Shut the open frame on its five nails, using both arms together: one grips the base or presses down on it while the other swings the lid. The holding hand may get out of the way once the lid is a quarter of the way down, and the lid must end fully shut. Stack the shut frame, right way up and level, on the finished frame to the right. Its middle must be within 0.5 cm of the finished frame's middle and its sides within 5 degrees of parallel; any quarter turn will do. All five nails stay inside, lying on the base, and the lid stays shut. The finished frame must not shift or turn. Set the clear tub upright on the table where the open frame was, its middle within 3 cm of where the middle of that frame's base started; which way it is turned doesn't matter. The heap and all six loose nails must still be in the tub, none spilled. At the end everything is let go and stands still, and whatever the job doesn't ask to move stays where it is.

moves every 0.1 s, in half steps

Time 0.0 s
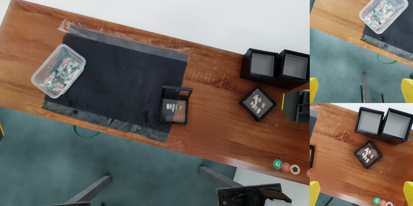C580 R584611273495589545600503505094 L406612255498589546599497510094

R490506507500494498500 L510506501502502500500
R481512515502486498500 L520510505502506500500
R464520528502476494500 L545520509506514498490
R454526537503468492500 L565522512514520499490
R460524531501470492500 L559516506512516497494
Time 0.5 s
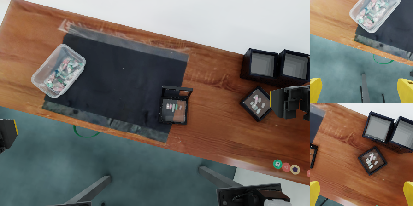C580 R579614277491589545599501516094 L413618257503589546600496503085

R466524526501472492500 L562516504512516497489
R466520528501472492500 L567520510514518497489
R460522531501470492500 L579530509514522495495
R473518522502478494500 L552516505510514497500
R473518520502478494500 L552516505510514497489
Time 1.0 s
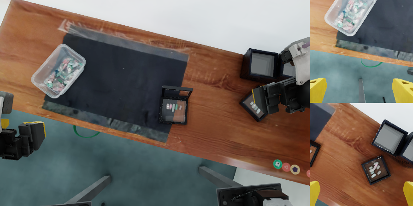C580 R572619282488589544595498532094 L425625259511586550599494489071

R468518524503474492500 L561518510514516497489
R458522531503468492500 L575528509514520495495
R471520522502476494500 L550516503510512495500
R471518522502476494500 L550516503510514495489
R466518524504474494500 L561518508512516495489
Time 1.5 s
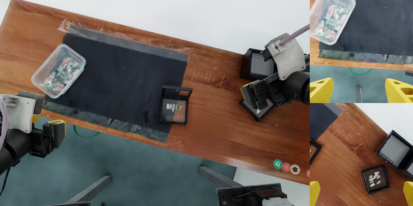C580 R566622287485589543589493545094 L437631261519582554597493477056

R456522531504468494500 L575526509514522495495
R467518520500476496500 L550518505508514497500
R467520520500476496500 L550518505508514497489
R462516525504472496500 L561520510512516497489
R452518531504466496500 L575532511512522495495
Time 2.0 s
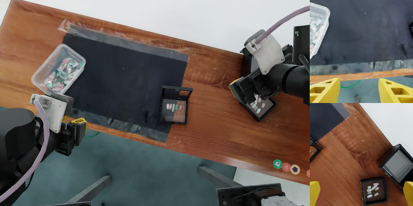C580 R560627292482589541581490558094 L450637264528578556593492464043

R463514520502474496500 L550524505506514498500
R462512525504474498500 L551528507504514498490
R458504531508472497500 L561530510508518497489
R450510535508468497500 L575538511510522497494
R462502527506474500500 L550530505504516500500
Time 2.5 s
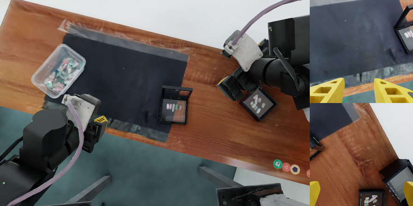C580 R554634296479591537570488570094 L462644266537574556587493452032

R462496529508474499500 L550530505504514500491
R456492535510470499500 L561528510508516497491
R447496542510466499500 L577538509510522497495
R458494533510474499500 L550532503504514500500
R458494533510474499500 L550532501504516500490
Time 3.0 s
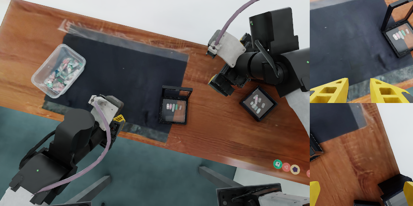C580 R548638301477591533559486580094 L474651268544571555582493443021

R454492535510470499500 L561530506508518499491
R447498542510466499500 L576540505510522499500
R458496533508474501500 L552536499504516502500
R456496533510472501500 L550536497506518502493
R452494539512470501500 L560532502510520499493
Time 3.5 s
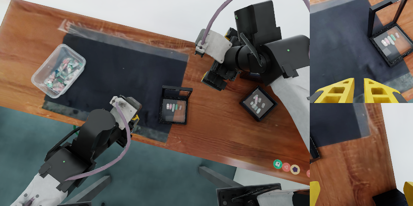C580 R542641306474592531546483587094 L485657270551567554576495435008

R443500544510466499500 L572542499510526499500
R437510542508462497500 L572554493506522502495
R433516541508460497500 L569552489506520502495
R442510532508464499500 L559540488504516502500
R446510526508466499500 L549536489504510502500
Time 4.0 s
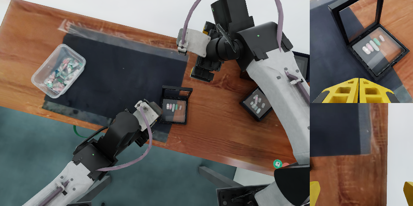C580 R532648312472592526527481594094 L498668269557565550568496427000

R449508521510470499500 L544528493504506502500
R449506519508472501500 L540522495
R459500517508478501500 L528512500
R465498514506484504500 L526502504
R467496512508488505500 L528494506506500496500
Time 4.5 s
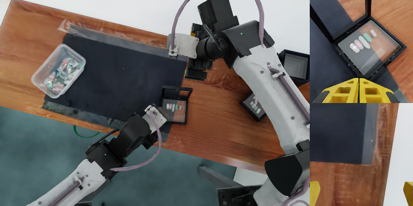C580 R527652314471593524515479597094 L503674267557567548566498425000

R467496512508490505500 L528496504506500496500
R468500506504490504500 L528494506506500496500
R472508502502492502500 L526494506506500496500
R476508504502492504500 L522490507504500496500
R478508503502494504500 L524490506504500496500
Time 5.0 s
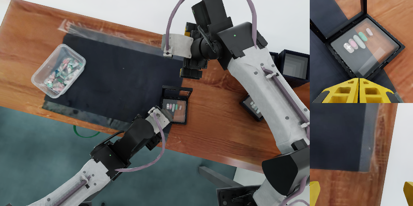C580 R523652315469591526512476596094 L505676266556567548566498425000

R480512497500494502500 L527488508506500496500
R482514495498494502500 L527488508506500496500
R486514495496494500500 L525482510506500494500
R488512497 L523478513508500493500
R490510499 L521476513508502493500
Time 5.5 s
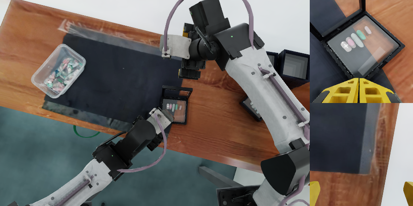C580 R522653315469592526511476597094 L505677266556567548567498426000

R490506499 L521478511506502494500
R490504499 L521480511506502496500
R490504499 L521480511506502496500
R490504499 L521478511506502496500
R490504499 L521480511506502496500
R490504499 L521478511506502496500
R490502499 L521478511506502496500
R490498501 L521478511506502496500
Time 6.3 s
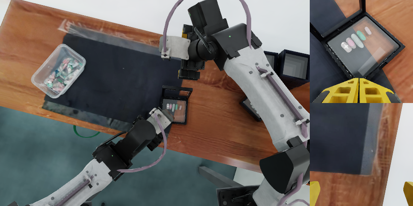C580 R522654314470592525510477597094 L505677266556567548567498426000

R492494501 L521478511506502496500
R492494501 L521478511506502496500
R492494501 L516484507506502496500
R492494501 L508492503
R492494501 L504498502
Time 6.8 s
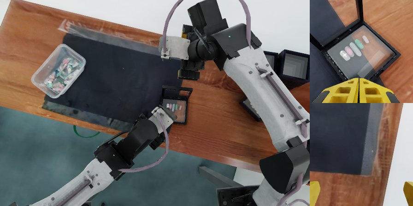C580 R522654314469592524510478597094 L508675267558565549566498425000

R494494502 L502498504
R494494502 L502498502
R494494502 L502498502
R494494504 L502498502
R494494502 L502498502
R494494504 L502498502
R494492504
R494492504
R494492504
R494490504
R494490504
R498474504508500505500 L504510500
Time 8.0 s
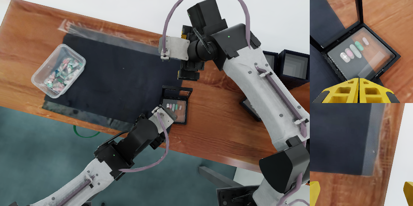C580 R522655314469592524510478597094 L508675267558564550566498425000

R500456502515500507500 L506520500
R504466502513502507500 L508532499
R512478493510502505500 L506536500
R514486493508502505500 L502538496
R516492493506502504500 L498538494496500502500
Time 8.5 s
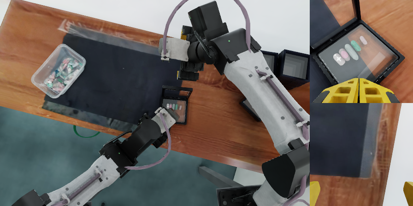C580 R521656314468591527510475596094 L510680268559563550566499425000

R511486487506502504500 L491534491
R509478481506502504500 L487532489
R508474469500502504500 L485534485494500504500
R508472463494502502500 L483538483492500505500
R505478458488502505500 L481540483492500507500
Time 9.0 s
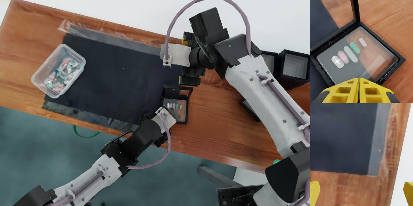C580 R523658310468592523510479597094 L511680269560561552566499425000

R501482454486502505500 L481542481492500507500
R497488454484504507500 L479544479491500509500
R495494450482504507500 L479544479491500509500
R495520450476504506500 L479546479491500509500
R497542452472504502500 L477546480489500509500
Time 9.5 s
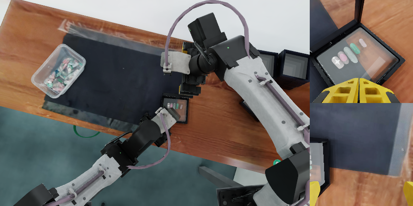C580 R523660302468594511510492599094 L512680269561559552566499425000

R494530466476504504500 L476548478489500511500
R491522479482504505500 L476548478489500511500
R491510489488504505500 L476548478489500511500
R490496497492504507500 L476550478489500511500
R494488494496504506500 L478518477489500509500
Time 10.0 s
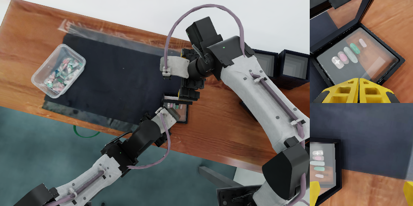C580 R522664298467594502510502600094 L512680270561559552566499425000

R496478494502504506500 L478490477491500509500
R497472490504504506500 L482464477492500507500
R499474486504504506500 L472442476494500504500
R499474482504504506500 L468418478500498500500
R499472482504504506500 L467404482504496496500
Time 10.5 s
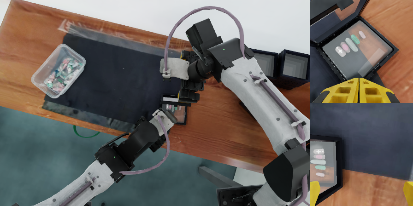C580 R522664297466594501510502599094 L507674265557566549566499425000

R499472480504504506500 L458406499504494500514
R499474478504504506500 L447422512500492506508
R498474476504504506500 L444420528502492506500
R497474482504504506500 L458418537508492499500
R497474478504504506500 L453418541506492502507
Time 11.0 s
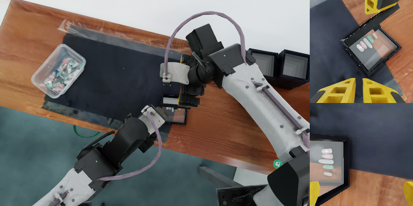C580 R522663294465594501510502600094 L498663266551570549568502427008

R498476474505504508500 L443428540503492508507
R500476468505504508500 L431428547501490510500
R498476476504504506500 L452434537504494504500
R498476474504504506500 L450452537502494506507
R498478470504504506500 L436476536495494514507
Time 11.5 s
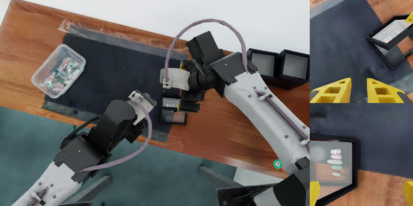C580 R521663289464593502510502600094 L487656272541577549572506431018

R499480462502504506500 L421488543491492519500
R497482460503504508500 L421486549493492516506
R497488458503504508500 L421488547493494515506
R499492456503506508500 L419484547495494514500
R498498464502506506500 L419482547495494512505
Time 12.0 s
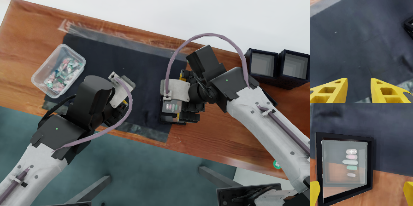C580 R521664282463593502509502600094 L471654282527584547576512436026

R498502472502506506500 L421484545495496512505
R499508478502504504500 L421488543495496512500
R503510480 L419490543495496512507
R503508486500504502500 L419490543493496513507
R503506490 L417492544493494515500
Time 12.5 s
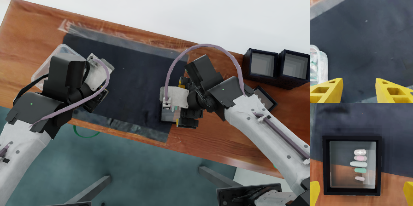C580 R521669278462593501509502600094 L455653291516588544577516438036

R502498494 L415496542495494514506
R502496494 L414502536495494516506
R502492494 L418506530493494516500
R502492494 L441504520495494512500
R502498494498504500500 L453512509496496506500
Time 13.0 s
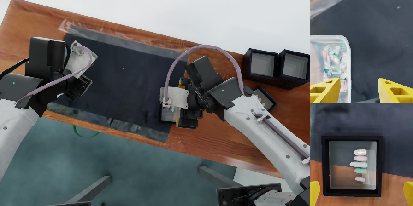C580 R521669278462593502510502600094 L442654297507591541577521440042

R502500494 L460516501496498502500
R502504494 L458522499
R504506494496504500500 L464528496494498500500
R504508494496504500500 L469534490492498501500
R504508494496504498500 L473538486490498501500
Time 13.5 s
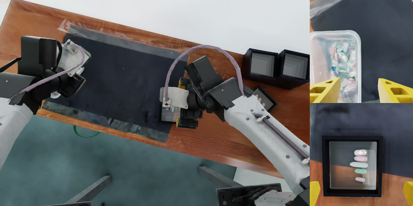C580 R521669278462593501510502600094 L437655299505591542577523441042

R504510494496504498500 L475534486490498501500
R504510494496504498500 L475530488492498499500
R504508494 L475530490494498498500
R504506494 L475530488494496498500
R504506494 L481526485492498497500
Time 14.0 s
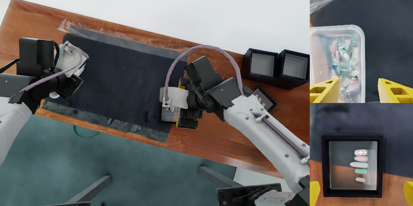C580 R521670278463593501510503599094 L435658299504591541577524440042

R504506494 L485522485492498497500
R504506494 L487520487494498496500
R502504496 L489520487494498496500
L489520487492498497500
L489518487492496497500
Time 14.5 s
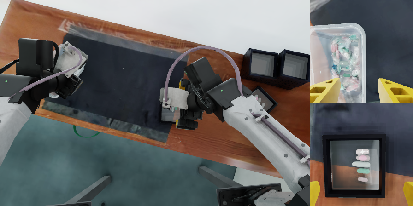C580 R521670277463593500511504599094 L434658299504591541576524440042

L489518487494496496500
L489516487494496496500
L489516487494496496500
L489514487494496496500
L489514487494496496500
L489514487494496496500
L489514487494496496500
L489514487494496496500
L491514487494498496500
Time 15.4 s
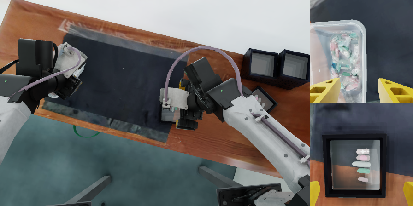C580 R521670277463593500512504599094 L433660298503592540577523441042

L497510490496498496500
L502506494
L502504494
L502504494
L502502496
L502502496
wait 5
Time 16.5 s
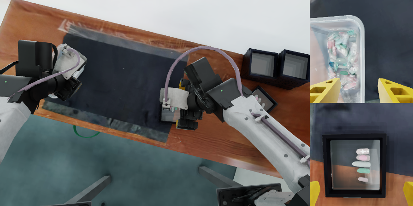C580 R521670277463593500512504599094 L433661298504592539577522440042

hold
hold
hold
R496488496504500504500 L498506502
R489476493508500505500 L496516504
R485486489508498505500 L492532507500502500493
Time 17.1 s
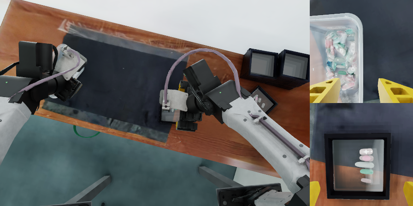C580 R520671276463593500510504599094 L433662297505592539578521441040

R485492491506500506500 L491544511500502500493
R492512495500502502500 L491552511498502500492
R498524496 L493552509498504500495
R500526500496504498500 L494540506
R502530496494502498500 L494534506
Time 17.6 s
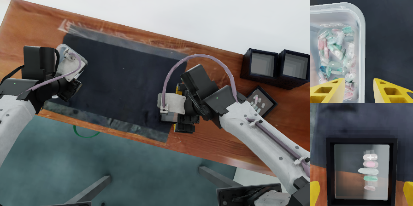C580 R519674275462593501510503600094 L431670299505592539578520441031

R502530498 L496530506
R500524500 L496528506
R500516500 L498522504
R500516500 L498518504500504502495
R500518500 L498514506500504502495
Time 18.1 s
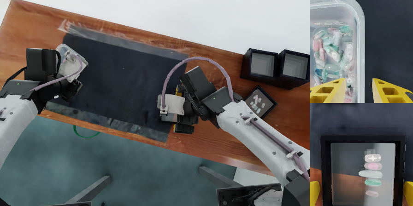C580 R519678275463593500510504599094 L430673299506592539578520441028

R500520500 L498516504
R500518500 L496512506
R500516500 L498510506
R500510500 L498508506
R500508500 L500506506
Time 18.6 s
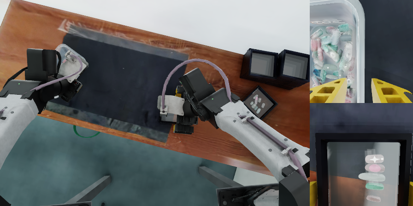C580 R519680274463593500510504599094 L430674299506592538578520441026

R498506502 L500506506
R498506502 L500506506
R500504502 L500506506
L500506506
L500506504
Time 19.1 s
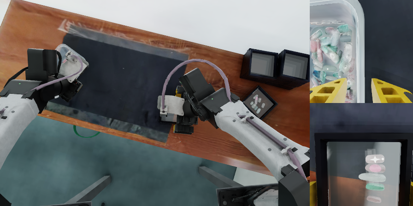C580 R519681274463593500510504599094 L430675299506592538578520440026

hold
hold
hold
hold
hold
